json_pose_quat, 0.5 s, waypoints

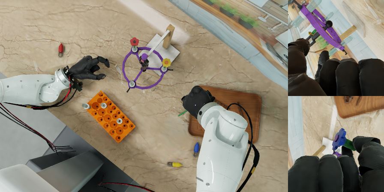R 531 -219 249, 3 -23 -97, -43 -88 20, 9, tips -21 -122 185, -6 -143 192, -24 -119 109, -11 -114 98, 0 -120 88. L 442 127 119, 26 -97 0, 97 26 0, 27, tips -42 135 200, -33 162 194, -32 128 106, -16 126 95, -5 130 83. Camera 352 -123 1292, 9 6 -99, 61 -79 0
{"right": {"position": [0.531, -0.219, 0.249], "rotation": [0.112, 0.969, -0.217, 0.040], "gripper": 0.009, "thumb": [-0.021, -0.122, 0.185], "index": [-0.006, -0.143, 0.192], "middle": [-0.024, -0.119, 0.109], "ring": [-0.011, -0.114, 0.098], "little": [0.000, -0.120, 0.088]}, "left": {"position": [0.442, 0.127, 0.119], "rotation": [0.563, 0.429, 0.560, -0.430], "gripper": 0.027, "thumb": [-0.042, 0.135, 0.200], "index": [-0.033, 0.162, 0.194], "middle": [-0.032, 0.128, 0.106], "ring": [-0.016, 0.126, 0.095], "little": [-0.005, 0.130, 0.083]}}

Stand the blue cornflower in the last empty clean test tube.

{"right": {"position": [0.510, -0.108, 0.257], "rotation": [0.130, 0.922, -0.195, 0.309], "gripper": 0.000}, "left": {"rotation": [0.563, 0.428, 0.561, -0.430], "gripper": 0.028, "thumb": [-0.041, 0.135, 0.200], "index": [-0.032, 0.162, 0.194]}}
